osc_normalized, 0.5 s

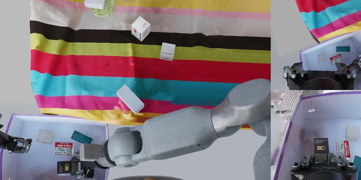R 189 246 -83, -11 60 -79, 99 4 -11, 32. L 274 376 73, 28 -13 -95, -43 -90 -1, 91. Camera 100 48 1222, 25 0 -97, 0 -100 0

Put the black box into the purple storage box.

[-0.018, 0.126, -0.169, 0.001, 0.002, -0.001, 1.00, 0.000, 0.000, 0.000, 0.000, 0.000, 0.000, -0.81]
